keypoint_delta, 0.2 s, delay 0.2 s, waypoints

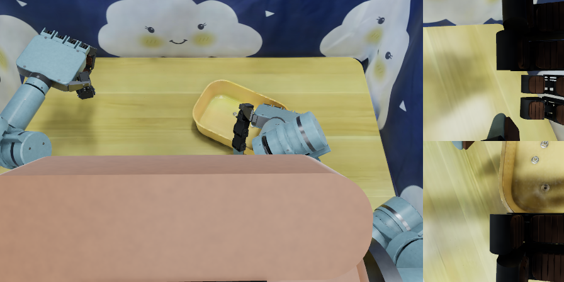R 120 785 377, -29 80 -53, -65 -57 -50, 142, tips -77 -43 123, -125 -203 93, -99 -215 89, -14 -81 61, 5 -92 53. L -290 679 497, -16 99 2, -10 -4 99, 18, tips -72 83 100, -69 107 104, -47 120 105, -12 82 60, 8 91 52. Camera 846, 1 90 44, 100 -1 0

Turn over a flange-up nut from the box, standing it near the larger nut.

R498503501506502503500499496t500500500i501501501m500500500r500500500l500500500 L500500500501499505501500496t501500500i500500500m501498499r500500501l500500501
